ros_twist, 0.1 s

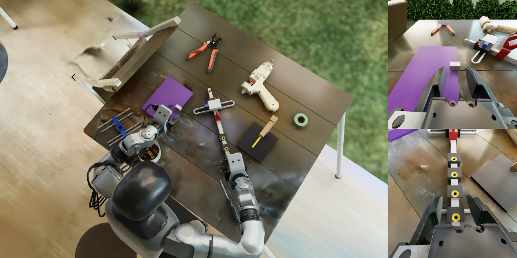R 318 -101 27, 44 57 -70, 78 -63 -2, 46. L 350 181 41, 92 0 -38, 0 -100 0, 40. Camera 51 -151 1237, 23 19 -96, 61 -79 -1

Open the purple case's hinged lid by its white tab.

right_twist: {linear: {x: 0.001, y: -0.002, z: -0.016}, angular: {x: 0.02, y: 0.00, z: 0.01}}
right_gripper: {position: 0.046}
left_twist: {linear: {x: 0.041, y: -0.001, z: -0.033}, angular: {x: 0.00, y: 0.00, z: 0.00}}
left_gripper: {position: 0.040}
